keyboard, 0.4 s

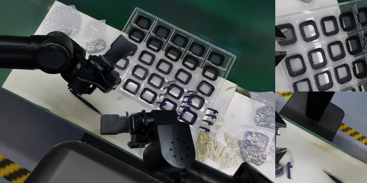R -17 801 12, -31 94 -17, -4 16 99, 38. L -77 786 197, 22 95 20, 70 -1 -71, 20. Camera 859, 0 98 19, 100 0 0

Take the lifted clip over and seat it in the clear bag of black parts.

R> a6 r23 w17 k8 e7 j12 x5 L> a13 r17 s23 i10 e9 l9
